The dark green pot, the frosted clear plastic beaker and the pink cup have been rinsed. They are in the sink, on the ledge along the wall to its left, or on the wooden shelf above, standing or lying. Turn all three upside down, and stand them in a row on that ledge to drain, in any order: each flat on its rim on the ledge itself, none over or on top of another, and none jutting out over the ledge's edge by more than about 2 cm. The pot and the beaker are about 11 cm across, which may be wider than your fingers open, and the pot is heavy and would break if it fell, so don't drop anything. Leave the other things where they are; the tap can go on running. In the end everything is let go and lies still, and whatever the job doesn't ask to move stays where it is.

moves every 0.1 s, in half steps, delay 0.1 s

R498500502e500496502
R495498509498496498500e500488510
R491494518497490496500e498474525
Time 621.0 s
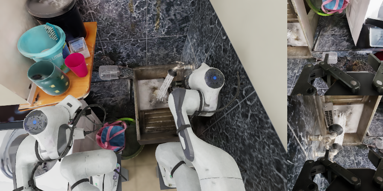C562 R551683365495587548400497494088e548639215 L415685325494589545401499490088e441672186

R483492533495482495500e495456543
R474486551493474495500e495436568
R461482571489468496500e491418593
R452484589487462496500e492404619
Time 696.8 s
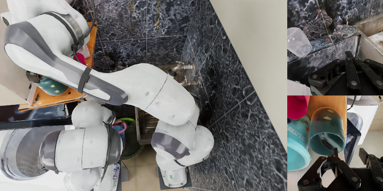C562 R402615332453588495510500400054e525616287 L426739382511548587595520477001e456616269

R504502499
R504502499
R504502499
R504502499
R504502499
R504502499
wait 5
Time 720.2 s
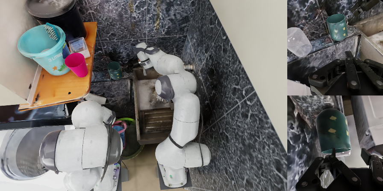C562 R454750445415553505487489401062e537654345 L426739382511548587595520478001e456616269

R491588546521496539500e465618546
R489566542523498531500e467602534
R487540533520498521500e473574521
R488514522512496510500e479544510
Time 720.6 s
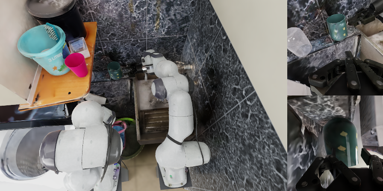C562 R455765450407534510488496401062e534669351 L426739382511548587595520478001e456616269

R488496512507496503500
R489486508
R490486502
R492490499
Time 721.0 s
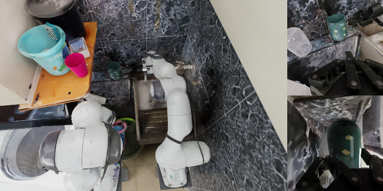C562 R454766453405531511488500401062e533674353 L426739382511548587595520478001e456616269

R493492497
R495494497
R497494496
R500496498
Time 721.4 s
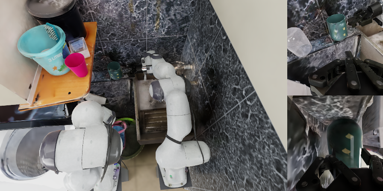C562 R453766453405531510490501401062e532674353 L426739382511548587595520478001e456616269

R502496498
R502496498
R502496498
R502496498
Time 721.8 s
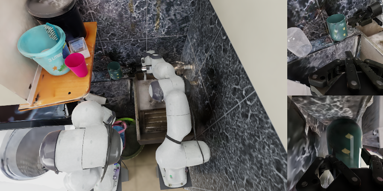C562 R453766453405531510490501401062e532674353 L426739382511548587595520478001e456616269

R502496498
hold
hold
hold
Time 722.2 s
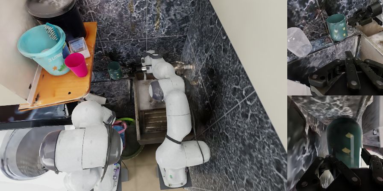C562 R453765453405531510490500401062e532673353 L426739382511548587595520478001e456616269

R501502496
R501502496
R501502496
R501502496
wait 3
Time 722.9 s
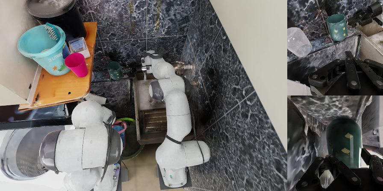C562 R453765452406531510490500401062e532673352 L426739382511548587595520478001e456616269

hold
L501492506503502504500e510502498
L500470522509510515500e537512494
L503444542515522530500e580526491
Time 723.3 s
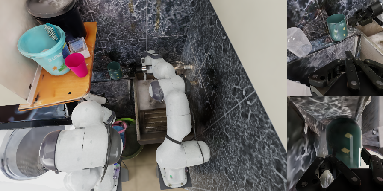C562 R453765452406531510490500401062e532673352 L426739382511547587595520477001e457616269

L503428556518534548500e627550493
L501436555515544562500e673578501
L496472539502548573500e700610521
L489526516489546577500e706634543
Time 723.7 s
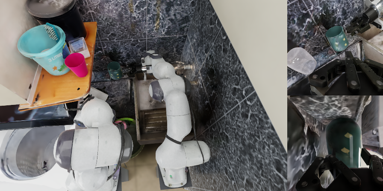C562 R453765452406531510490500401062e532673352 L429730393518542589582543463001e469622271

L477576494475540571500e691650561
L466602477468532560500e660648569
L461594470469522546500e617624559
L463566474476512528500e578590540
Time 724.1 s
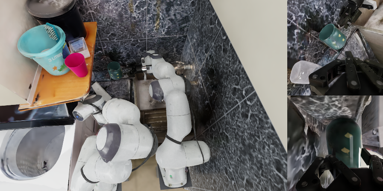C562 R453765452406531510490500401062e532673352 L429738394520553582560560447001e487634277

L472538480484504515500
L481522485489502508500
L486516486490500504500
L488516488490500502500
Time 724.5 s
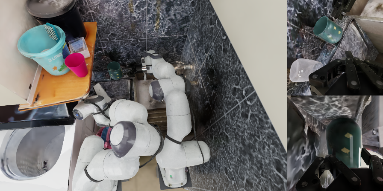C562 R453765452406531510490500401062e532673352 L426742392518558579553562443001e494642280

L486516486490500502500
L486512490492500503500
L489510494
L493506495
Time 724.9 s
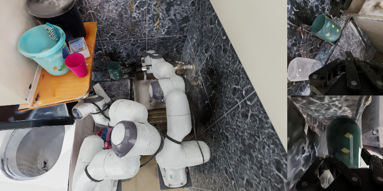C562 R453765452406531510490500401062e532673352 L425743391518561577553560440001e495643281

L497504496
hold
hold
hold
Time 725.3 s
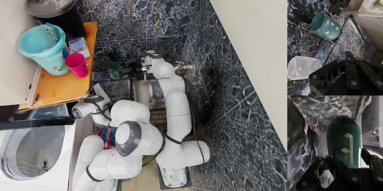C562 R453765452406531510490500401062e532673352 L424744391516562577552560440001e497645281

hold
hold
R500500502500500500526 L496508527502506498500
R500500502500500500526 L491516554502512498500
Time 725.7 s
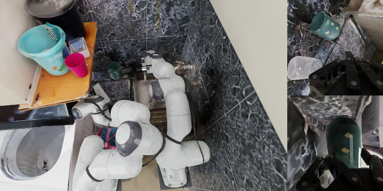C562 R453765452405531510490500401062e532673352 L424744391517562576552560440001e497646283

R500500502500500500526 L481522578502516498500
R500500502500500500513 L472524598502518500500
L470522609502518502500
L471520608504518501500
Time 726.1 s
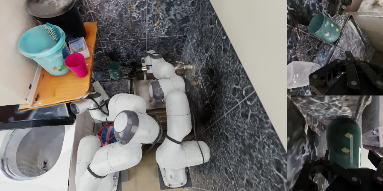C562 R454765452405531510490500401088e532673352 L423748399523563574549558436001e493647294

L478520609505520503500
L479522607505520503500
L479522605503520506500
L477524607503522506500
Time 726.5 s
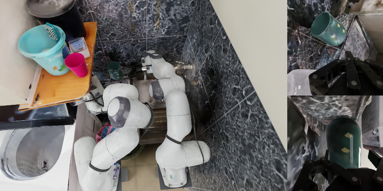C562 R453765452405531510490500401088e532673352 L419752415531561572544558432001e485652311

L478526609503522508500
L476524610503522508500
R494504501 L476524610503522508500
R486506502 L476524611503522508500
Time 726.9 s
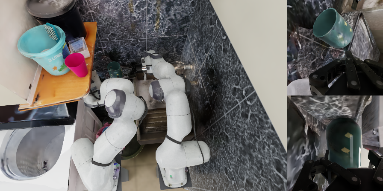C562 R453765452405531510490500401088e532673352 L416757427538562569538558428001e478659323

R482508503 L476520611503522506500
R477510506 L478520613505522505500
R475514506 L482518612505520503500
R475516508 L487514604505516503500
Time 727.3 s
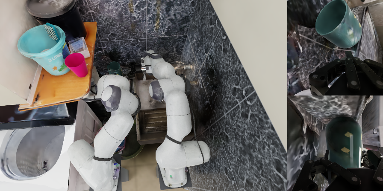C562 R452765452405531510490500401088e532673352 L413762439543562566531558425001e471667331

R473518509 L495512592503512504500
R471518511 L503506581503510504500
R471518511 L510500571505508503500
R476516512 L508492561505506503500
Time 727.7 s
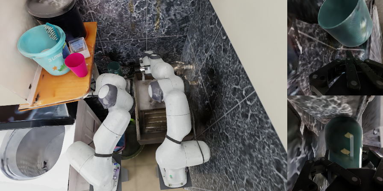C562 R449766452405531510490500401088e531674353 L412767449547563562526558422001e465676337

R478516512 L507486556507504503500
R480514512 L506482550507502503500
R480514512 L506480548509500503500
R480514512 L506480548509500503500
